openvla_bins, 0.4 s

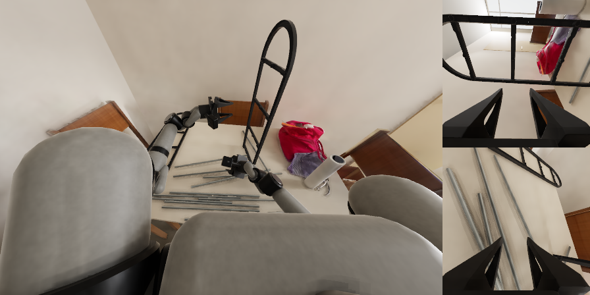R 39 92 641, -59 4 81, 24 -95 22, 45. L 40 -168 542, 98 -14 13, 1 72 69, 50. Base. Camera 599, 2 -69 -72

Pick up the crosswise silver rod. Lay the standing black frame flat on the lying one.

116 120 139 107 158 87 109 143 112 121 138 133 136 143 128 128 128
